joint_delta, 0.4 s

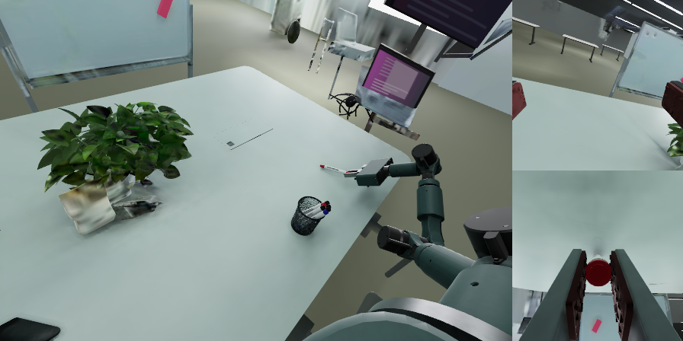R joints 140 -53 131 57 41 -82 -60, 522 -828 52, 71 12 -70, -18 98 -1, 13. L joints -95 -96 116 -157 30 56 -24, 593 425 356, 100 1 3, 0 -95 32, 86. Base. Head -37 49. Camera 248 -32 662, 51 -52 -69, -58 -80 18

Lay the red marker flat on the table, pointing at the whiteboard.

R490493512481501520476487 B500500500
